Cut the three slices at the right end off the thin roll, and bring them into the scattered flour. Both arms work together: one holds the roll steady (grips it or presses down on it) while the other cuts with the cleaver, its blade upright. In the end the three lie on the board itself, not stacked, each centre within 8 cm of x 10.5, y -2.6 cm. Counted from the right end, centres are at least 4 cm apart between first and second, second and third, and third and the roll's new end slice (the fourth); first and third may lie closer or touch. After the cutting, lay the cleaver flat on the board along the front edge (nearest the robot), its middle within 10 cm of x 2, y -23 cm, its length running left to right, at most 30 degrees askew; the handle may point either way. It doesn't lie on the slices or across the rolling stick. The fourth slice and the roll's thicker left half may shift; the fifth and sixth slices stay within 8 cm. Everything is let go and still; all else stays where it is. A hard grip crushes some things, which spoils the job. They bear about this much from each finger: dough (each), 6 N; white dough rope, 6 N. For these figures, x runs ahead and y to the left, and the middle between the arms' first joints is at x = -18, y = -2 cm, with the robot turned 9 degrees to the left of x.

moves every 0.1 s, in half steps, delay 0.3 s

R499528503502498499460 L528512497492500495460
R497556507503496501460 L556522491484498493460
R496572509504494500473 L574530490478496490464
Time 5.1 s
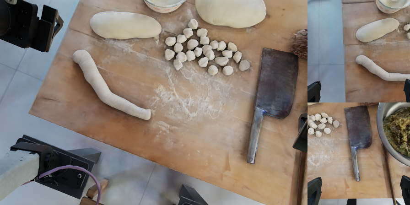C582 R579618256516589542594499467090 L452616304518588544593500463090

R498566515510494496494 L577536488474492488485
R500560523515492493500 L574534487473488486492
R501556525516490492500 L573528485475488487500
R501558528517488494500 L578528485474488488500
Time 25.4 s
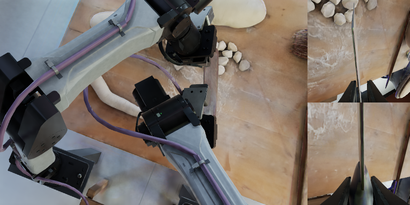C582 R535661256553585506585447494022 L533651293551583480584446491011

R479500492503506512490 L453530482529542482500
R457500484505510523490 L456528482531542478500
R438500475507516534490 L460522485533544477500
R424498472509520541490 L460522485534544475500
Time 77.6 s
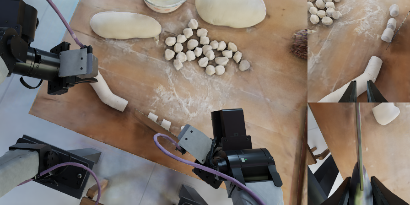C582 R537674240492600499558506581022 L471657285569573497503493400011

R549488571509498495490
R551488574509496495490
R545488566509496495490
R540490557509494495490
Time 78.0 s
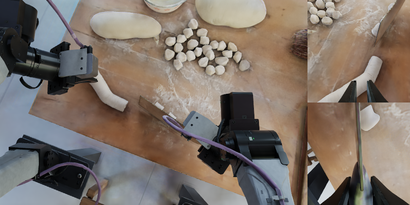C582 R541674247491600499559506581022 L471657285569573497503493400011

R529490543507494493490
R524490535506496494490
R517490527506496494490
R515490524506498494490
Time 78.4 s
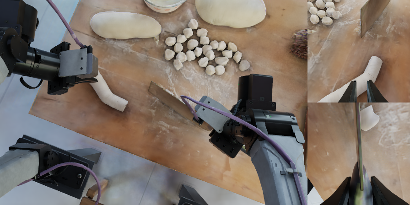C582 R547674255491600501559505581022 L471657285569573497503493400011

R503486505506500494490
R492484491506500494490
R504484476506500494490
R516486462506500494490
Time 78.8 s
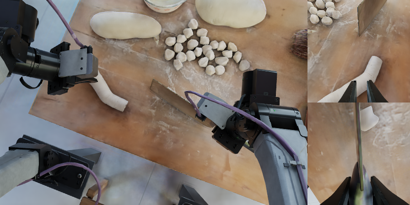C582 R548674257491600501558504582022 L471657285569573497503493400011

R534488456504500495490
R543492459
R543494464
R526494474500496496490
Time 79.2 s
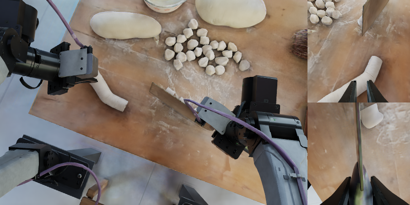C582 R549673253492600503558502581022 L471657285569573497503493400011

R520494476500494496490
R517494478500494496490
R519494477500494496490
R519494477500496496490
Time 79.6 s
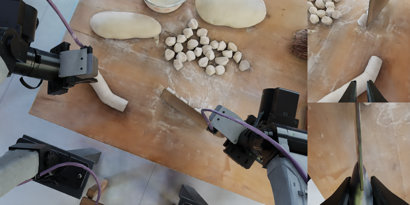C582 R554673250492600504560502580022 L471657285569573497503493400011

R517494478
R516494476
R516494476
R512494478
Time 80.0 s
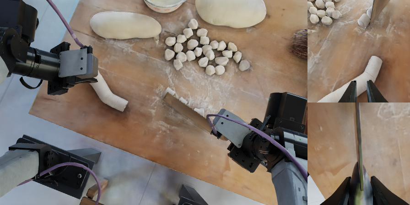C582 R557673248492600504559501581022 L471657285569573497503493400011

R507494484
R503494486
R502494487
R502494487
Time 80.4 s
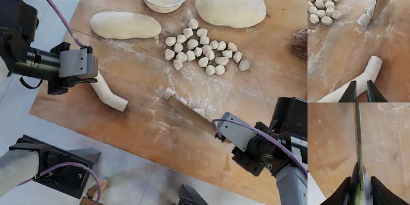C582 R559673246493600505559501581022 L471657285569573497503493400011

R502494487
R503496489
R502498492
R501500494
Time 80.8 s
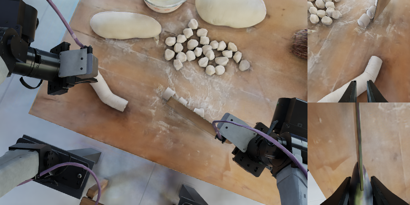C582 R559672246493600505558500581022 L471657285569573497503493400011

hold
hold
hold
hold
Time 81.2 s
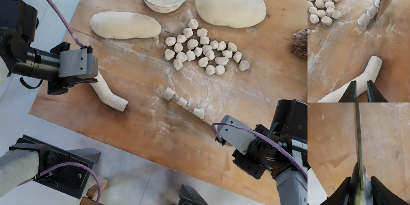C582 R559672245494600503558501582022 L471657285569573497503493400011

R500494486493496504490
R500486469487494510490
R500484458477488516490
R500480458472484520490
R497484464468480524490
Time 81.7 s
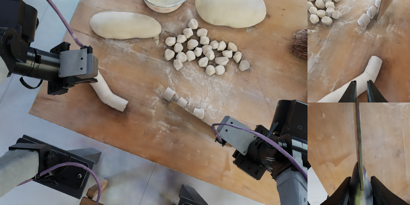C582 R559672244493600502557502582022 L471657285569573497503493400011

R495494465463478528490
R490506461460478530490
R486510462461480529490
R485508465470486523490
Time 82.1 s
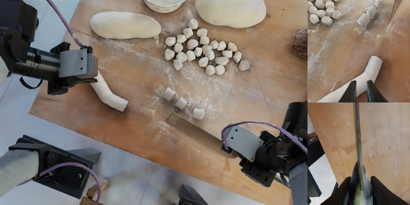C582 R561670238488599489552516584022 L471657285569573497503493400011

R486504469476490517490
R488504472479492515490
R488506472478494514490
R488508470476494515490
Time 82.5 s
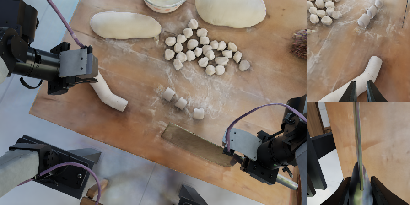C582 R561673235480595474543532584022 L471657285569573497503493400011

R488508470475496513490
R490508469475496513490
R489504471479496511490
R491498475482496509490
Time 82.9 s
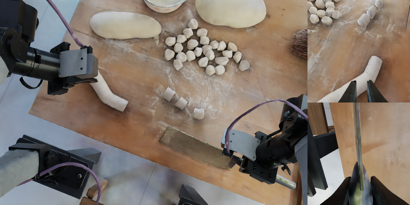C582 R561675234478593470540537584022 L471657285569573497503493400011

R491496475484496508490
R491496475484498508490
R491496475484498508490
R490496476484498508490
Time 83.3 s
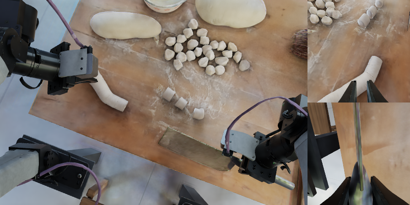C582 R561676233477591467538540583022 L471657285569573497503493400011

R491496477484498508490
R493494481487498506490
R495494489493498504490
R497492495
R497494499
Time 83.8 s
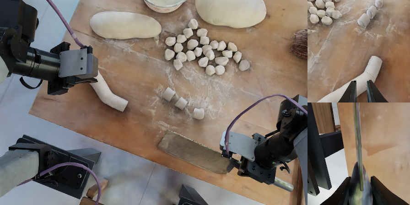C582 R560677231475589462537545581022 L471657285569573497503493400011

R498496501
hold
hold
hold
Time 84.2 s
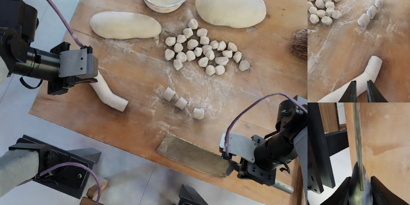C582 R560676230474588460535547581022 L471657285569573497503493400011

R500504504502502499508
R503510508
R504518514
R508528521
R512536528
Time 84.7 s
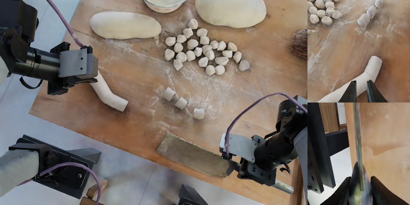C582 R560676230474588460535547581022 L471657285569573497503493400011

R514542534
R517548539513502494500
R517554543518502491500
R516550542521502489500
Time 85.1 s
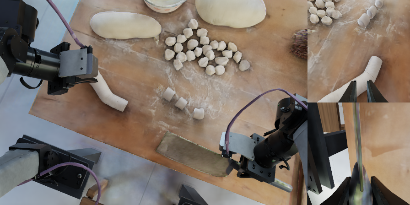C582 R560678231473586456534551579022 L471657285569573497503493400011

R516550542527504486500
R516548537531504486500
R514542534531504486500
R515536535531504486500
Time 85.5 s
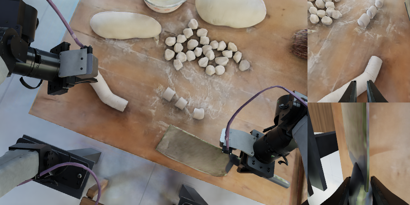C582 R561682234474588460535547581021 L471657285569573497503493400011

R518532541536504482500
R519532547542504481500
R522534550546504479500
R522530550541504482500
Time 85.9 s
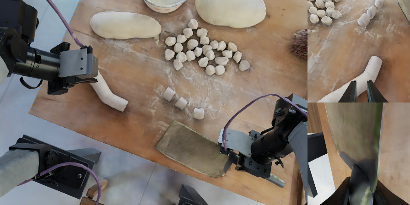C582 R561685234476591465535541584022 L471657285569573497503493400011

R521528548533504484500
R519524547528504488500
R519522547526504489500
R518520545524504490508
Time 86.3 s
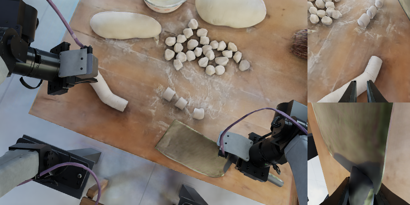C582 R562687234481595475537531587022 L471657285569573497503493400011

R518520545524504490500
R517516543524504490500
R518512541520502490500
R516508537516502492500
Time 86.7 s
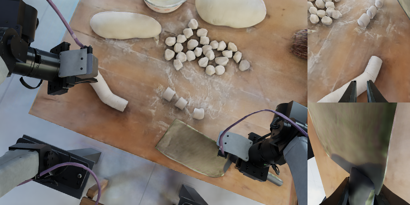C582 R562688235481595477537529588023 L471657285569573497503493400011

R514504531514502492500
R512502523510502494500
R511502521509500495500
R509502515507500496500
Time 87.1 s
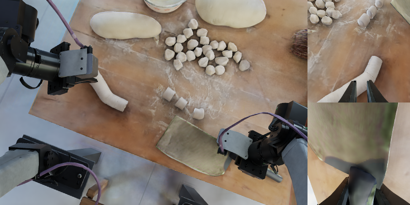C582 R563689238483597482539523589023 L471657285569573497503493400011

R506500510
R505500509
R505500509
R505500509
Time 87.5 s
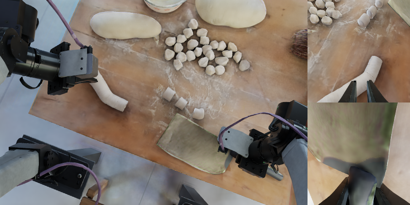C582 R563689239484597484540521589023 L471657285569573497503493400011

R504500507
R503500505
R502500503
R504500502
hold
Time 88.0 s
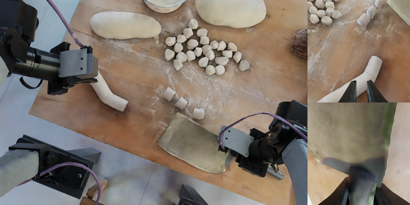C582 R564689239484598485540520589024 L471657285569573497503493400011

hold
R501500502500498500522
R501500502500498500522
R496498490497498502513
R487500471487498506500
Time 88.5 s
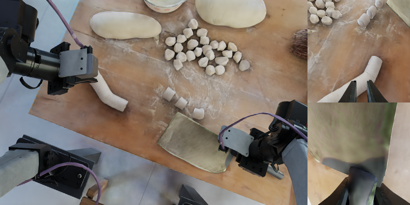C582 R564690240485598487541518590028 L471657285569573497503493400011

R487500471487500506500
R487500471487500506500
R491472470487500506500
R496444474489500505500
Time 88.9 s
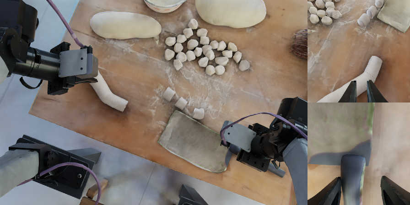C582 R566690244488599492540513591045 L471657285569573497503493400011

R503418482494500501500
R507406489
R506408482494500501500
R501412476489500505500
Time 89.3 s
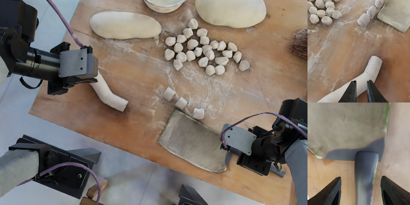C582 R565685241486598488540517590045 L471657285569573497503493400011

R499442475489500505500
R495470477489500505500
R494492478490500504500
R498498485492500503500
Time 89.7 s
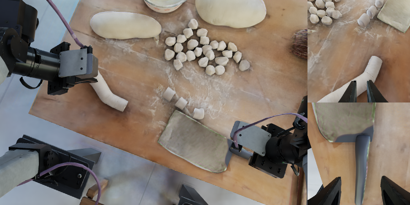C582 R567671242487599491540514590045 L471657285569573497503493400011

R499498491
R500498493
R502500496
hold
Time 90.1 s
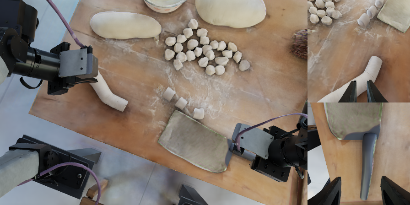C582 R566668240485598488540517590045 L471657285569573497503493400011

hold
hold
hold
hold
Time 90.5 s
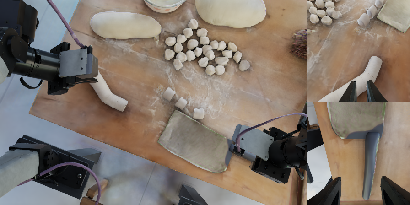C582 R566668239485598486540519590045 L471657285569573497503493400011

hold
hold
hold
hold
hold
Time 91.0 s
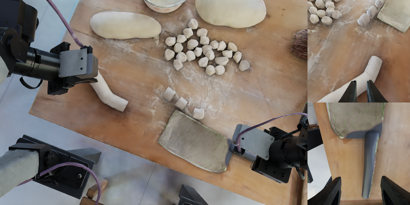C582 R566668239485598486540519590045 L471657285569573497503493400011

hold
R493504528501516497495
R487510555501530494495
R482514577502544492495
R476516590505552490495
R476516595505560490495
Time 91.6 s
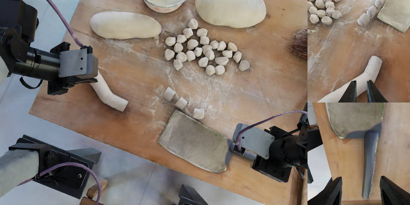C582 R566669241485598485544520588041 L471657285569573497503493400011

R477516596508562490495
R477516599509564492500
R476516597509564492500
R474516598509564492500
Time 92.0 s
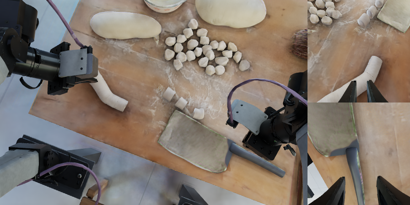C582 R563671254489599487562517576034 L471657285569573497503493400011

R474516598509564492500
R474516598507564493500
R476516597507564493500
R477516596508562490500
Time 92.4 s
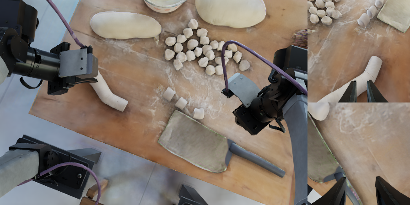C582 R560673266491599491579513560033 L471657285569573497503493400011

R478518594508562490500
R479516588505558490500
R483516579506554491500
R486512565506546491500
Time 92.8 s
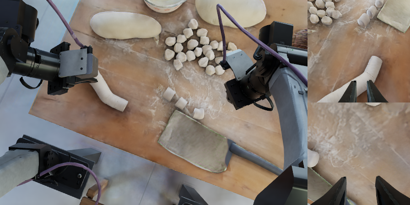C582 R556676281493600495594508533033 L471657285569573497503493400011

R489508540503534493500
R492508536503528493500
R491508531502524496500
R491508531502522496500
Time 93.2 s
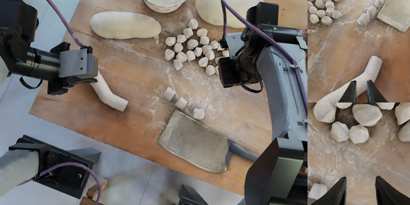C582 R554678292496600497599504513033 L471657285569573497503493400011

R491508527502520496500
R490508525502518496500
R491508524502516496500
R491508524501514494500
